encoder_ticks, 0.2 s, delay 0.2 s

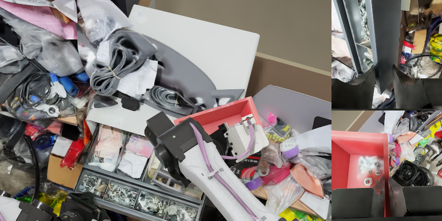R joints 52 95 82 -89 59 114, 268 -177 1350, 61 -62 -49, -76 -64 -15, 4. L joints -96 70 32 -35 -39 7, 92 113 1211, 61 -29 -74, -77 0 -64, 27. Camera -65 -126 2197, 40 13 -91, 30 -95 0
2643,3131,2981,1033,2724,3347,4,957,2846,2414,1652,1601,2125,27

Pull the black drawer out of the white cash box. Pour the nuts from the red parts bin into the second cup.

2638,3108,3001,1040,2738,3318,0,956,2848,2421,1646,1594,2123,55
